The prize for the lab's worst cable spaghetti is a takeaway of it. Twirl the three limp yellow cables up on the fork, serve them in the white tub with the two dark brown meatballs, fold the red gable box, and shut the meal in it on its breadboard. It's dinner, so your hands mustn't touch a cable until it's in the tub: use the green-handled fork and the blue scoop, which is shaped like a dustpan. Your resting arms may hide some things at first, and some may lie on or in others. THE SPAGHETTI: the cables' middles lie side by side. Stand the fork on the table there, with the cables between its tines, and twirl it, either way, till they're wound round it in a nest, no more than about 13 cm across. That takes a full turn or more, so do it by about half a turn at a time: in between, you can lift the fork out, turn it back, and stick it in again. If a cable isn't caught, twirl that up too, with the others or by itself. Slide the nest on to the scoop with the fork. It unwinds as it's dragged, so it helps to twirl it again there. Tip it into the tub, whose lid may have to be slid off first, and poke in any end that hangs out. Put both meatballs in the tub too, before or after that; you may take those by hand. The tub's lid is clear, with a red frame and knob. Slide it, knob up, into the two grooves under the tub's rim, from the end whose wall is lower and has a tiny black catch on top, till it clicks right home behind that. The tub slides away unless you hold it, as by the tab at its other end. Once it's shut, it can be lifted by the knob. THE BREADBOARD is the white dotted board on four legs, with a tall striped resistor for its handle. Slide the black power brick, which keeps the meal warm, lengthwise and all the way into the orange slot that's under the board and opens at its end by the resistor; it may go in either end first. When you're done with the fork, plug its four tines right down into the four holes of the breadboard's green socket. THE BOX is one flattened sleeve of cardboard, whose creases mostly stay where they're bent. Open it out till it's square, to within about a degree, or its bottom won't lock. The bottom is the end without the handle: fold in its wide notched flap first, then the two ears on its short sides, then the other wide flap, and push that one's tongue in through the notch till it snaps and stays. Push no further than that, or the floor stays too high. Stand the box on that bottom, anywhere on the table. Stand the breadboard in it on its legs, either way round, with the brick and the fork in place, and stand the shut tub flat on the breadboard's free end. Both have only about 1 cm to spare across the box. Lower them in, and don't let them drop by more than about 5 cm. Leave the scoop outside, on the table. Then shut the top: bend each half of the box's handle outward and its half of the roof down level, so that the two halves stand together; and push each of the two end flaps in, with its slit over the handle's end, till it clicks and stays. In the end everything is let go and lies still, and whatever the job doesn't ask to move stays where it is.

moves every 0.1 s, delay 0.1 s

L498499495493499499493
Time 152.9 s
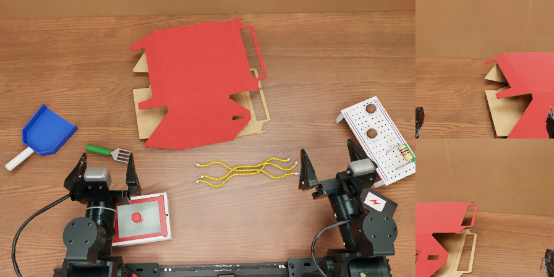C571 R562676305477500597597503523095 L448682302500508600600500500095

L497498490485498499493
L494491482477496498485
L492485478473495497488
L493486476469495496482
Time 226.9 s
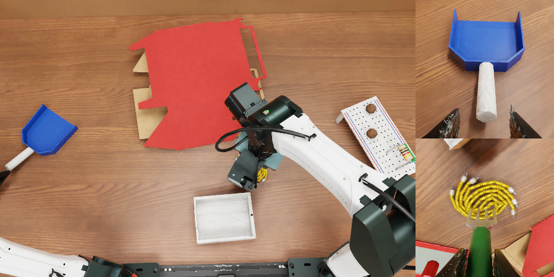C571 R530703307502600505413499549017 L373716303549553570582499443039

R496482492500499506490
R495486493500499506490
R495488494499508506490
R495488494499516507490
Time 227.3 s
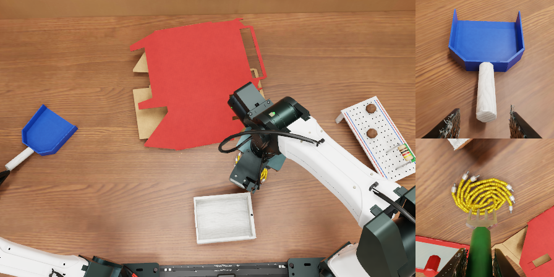C571 R530701307501600506413497549017 L373716303549553570582499443039

R495489494499532508490
R495489494498545509490
R495489494498560510490
R495489494497570510490
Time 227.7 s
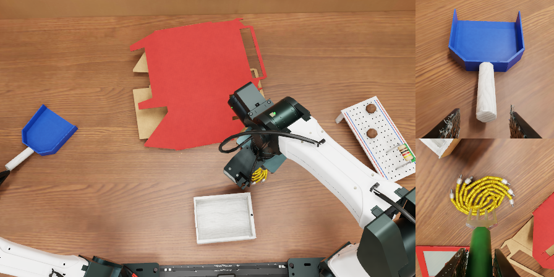C571 R530700307500600507436495576017 L373716303549553570582499443039

R495489494497576511490
R495489494497579511490
R495489495497581511490
R495489495497582511490
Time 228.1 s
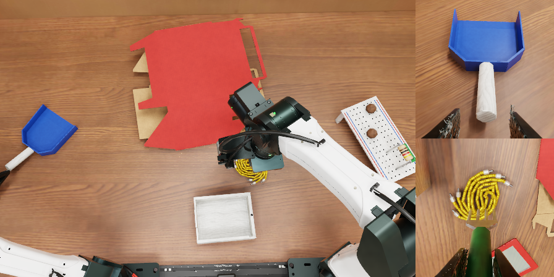C571 R530700307500600506494494600017 L373716303549553570582499443039

R495489495497582511490
R494489495497582511490
R494489495497583511490
R494489495497583512490
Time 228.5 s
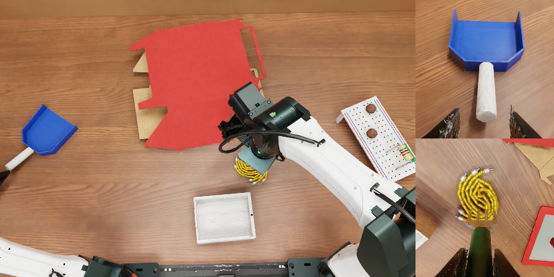C571 R530700306500600506566495575017 L373716303549553570582499443039

R494491496497581511490
R494494496497578510490
R494499497496571508490
R494504497495565506490
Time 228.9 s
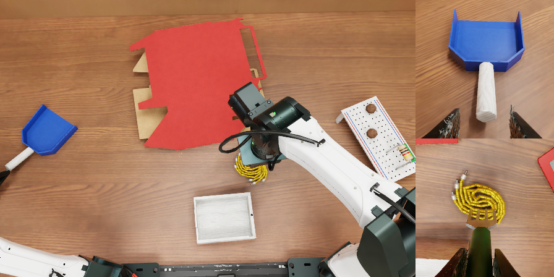C571 R530700306500600506600500508017 L373716303549553570582499443039

R494507498495555505490
R493507498495548504490
R493503499497537504490
R493501500497528504490
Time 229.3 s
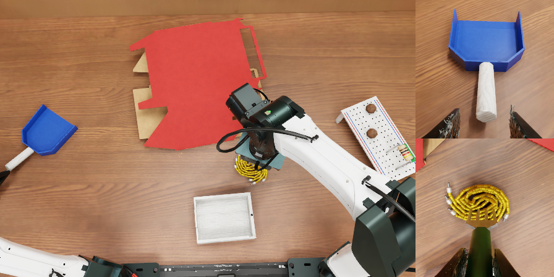C571 R530704306502600503590499457017 L373716303549553570582499443039

R493498500498518505490
R493496500499511505490
R492494500500506505490
R493494500500503504490
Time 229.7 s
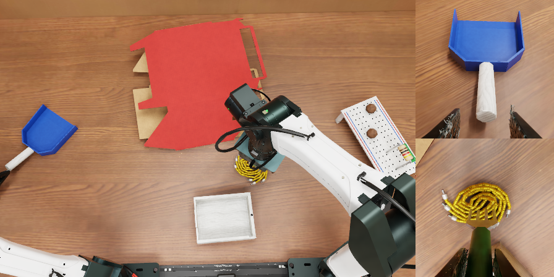C571 R530705306502600501582499443017 L373716303549553570582499443039

R493494500500502504490
R494494500500502504490
R494494500500502504490
R494494500500502504490
R494494500500502504490
R494494500500502504490
R494494500500502504490
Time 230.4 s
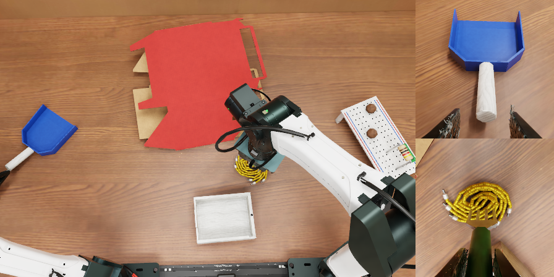C571 R530705305501600501582499442017 L373716303549553570582499443039

R495494501500501503490
R496494502
R497494502
R498495502
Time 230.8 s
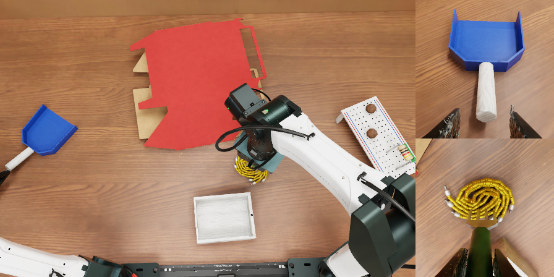C571 R529705305500600500581500441017 L373716303549553570582499443039

R498495502
R498495502
R498495502
R498495502
R498495502
R499496501
R500498500
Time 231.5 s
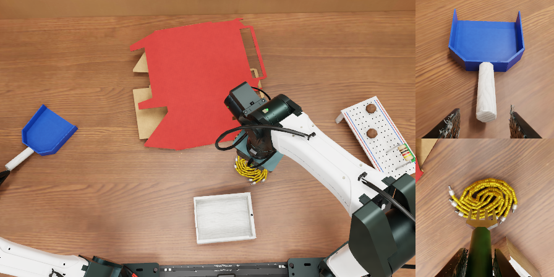C571 R528704306498600501581502441017 L373716303549553570582499443039

hold
hold
L505504506
L510508512
L514510516
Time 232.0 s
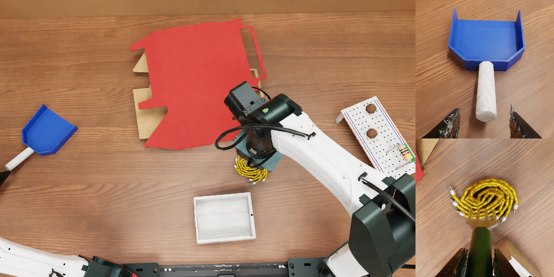C571 R528704306498600501581502441017 L373718304548553570583499444039

L516507519
L515503519
L512500517
L509497516
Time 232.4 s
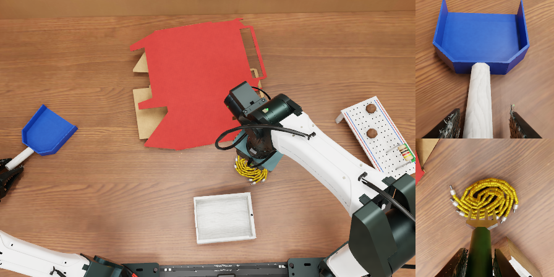C571 R528704306498600501581502441017 L378724308549554568582497443039

L508495515
L505491512
L503489509
L499488506503498501500
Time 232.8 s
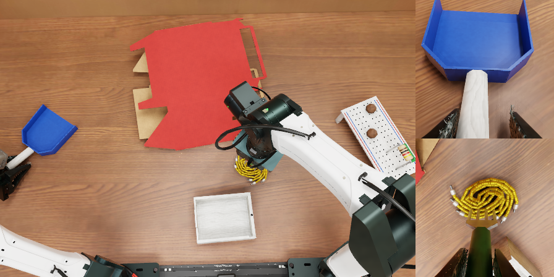C571 R528704306498600501581502441017 L380726310550554568582496443039

L497489505503499502500
L498488504503499502500
L497488505503499502500
L498488505503499502500
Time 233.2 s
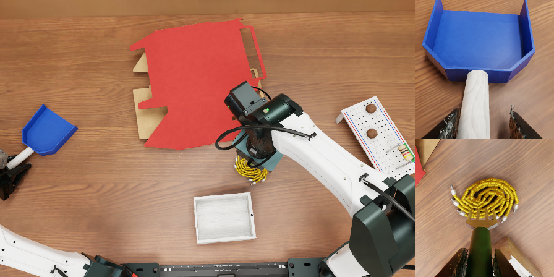C571 R528703306498600501581502441017 L380727311549554568583495444039

L498488505503499502500
L498488505503500502500
L498487505503500502500
L497488505503500502500
L497488505503500503500
L497488505503500503500
L497488505503500503500
L497488505503500503500
L497488505503500503500
L497488505503500503500
L496483507504500504500
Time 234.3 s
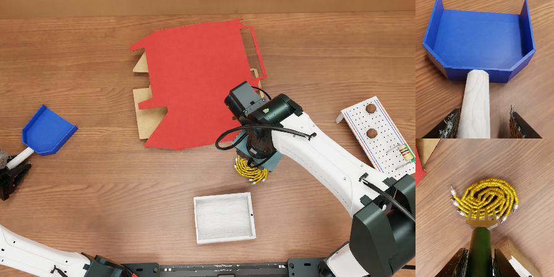C571 R528703306498600501581502441017 L380726311549554569583496444039

L495479509505499504500
L497483507504499503500
L499490506503500501500
L502500502500500499500
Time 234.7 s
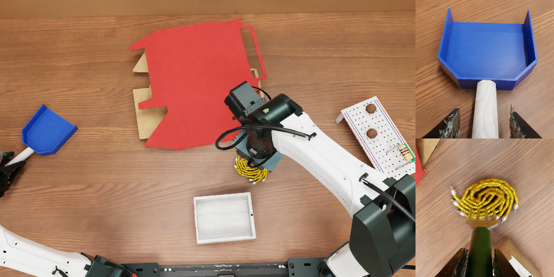C571 R528703306498600501581502441017 L379722312547553571583500445039

L504507499499500498500
L503507500
L504506500
L503506500
L503506500
L503506500
L503506500
L503506500
L503506500
L503506500
L503506500
L503505500
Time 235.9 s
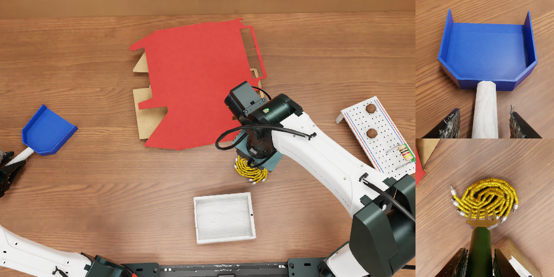C571 R528703306498600501581502441017 L379722312546553571583500445039

L502504500
L502502500
L501502500
L501502500
L501502500
L501502500
L501502500
L501502500
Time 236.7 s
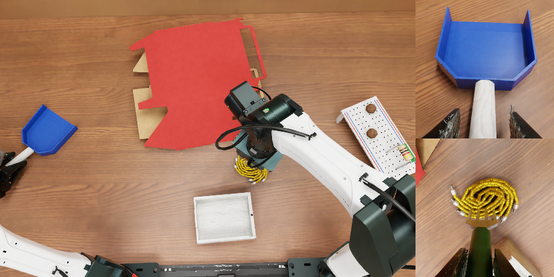C571 R528703306498600501581502441017 L379723312547553570583499445039

hold
hold
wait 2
L500500500500501500460
L500500500500501500460
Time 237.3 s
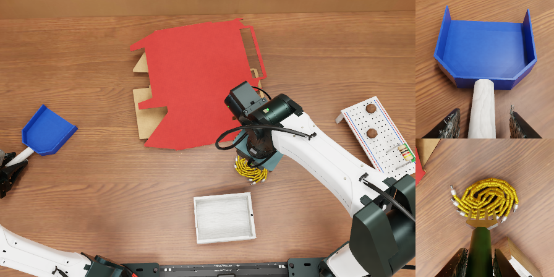C571 R528703306498600501581502441017 L379723312547553570583499445028

L499500501500500500483
L499500501500500500483
L499500501500500500483
L495483503501501503490
L492466504502501505490
L510460498501503506490
